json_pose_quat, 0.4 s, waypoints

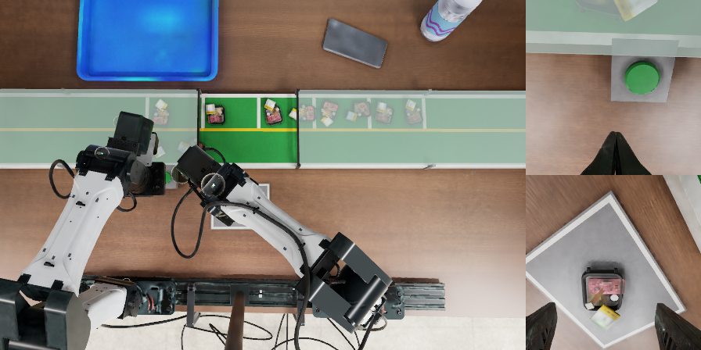R 220 31 67, 0 0 -100, 82 -57 0, 60. L 245 208 92, -2 0 -100, 3 -100 0, 0. Camera 157 -17 998, 12 -2 -99, 2 -100 2
{"right": {"position": [0.220, 0.031, 0.067], "rotation": [0.001, -0.885, -0.465, 0.000], "gripper": 0.060}, "left": {"position": [0.245, 0.208, 0.092], "rotation": [0.002, 1.000, 0.017, -0.009], "gripper": 0.000}}

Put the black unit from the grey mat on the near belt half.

{"right": {"position": [0.213, 0.031, 0.050], "rotation": [-0.005, -0.889, -0.458, 0.007]}, "left": {"position": [0.244, 0.213, 0.091], "rotation": [-0.003, 1.000, 0.012, -0.014]}}
